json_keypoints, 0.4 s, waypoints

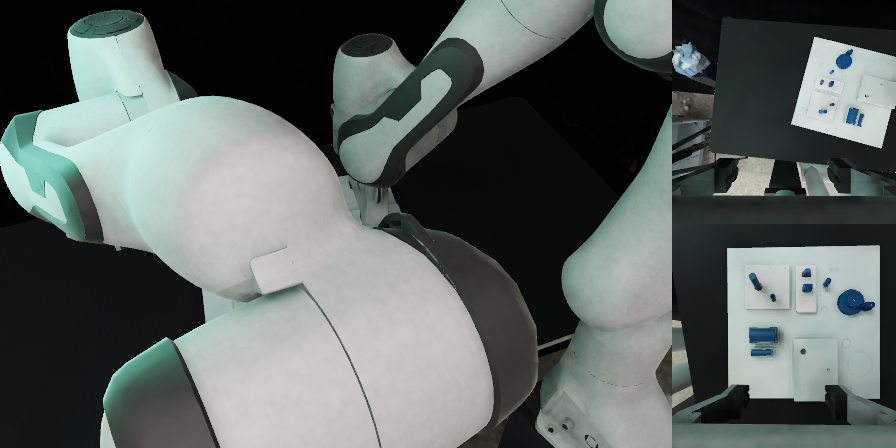R 404 -81 172, 0 0 -100, 96 -26 0, 68. L 332 249 330, 2 1 -100, 0 -100 -1, 78. Camera -301 328 961, 61 -32 -72, -46 -89 0
{"right": {"points": [403.6, -81.5, 291.7, 361.6, -69.8, 171.7, 446.0, -93.0, 171.8]}, "left": {"points": [330.0, 247.6, 450.4, 331.8, 200.0, 329.8, 332.0, 298.0, 331.0]}}

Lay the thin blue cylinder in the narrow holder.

{"right": {"points": [400.9, -82.4, 288.5, 358.4, -70.8, 168.4, 443.5, -94.1, 168.5]}}
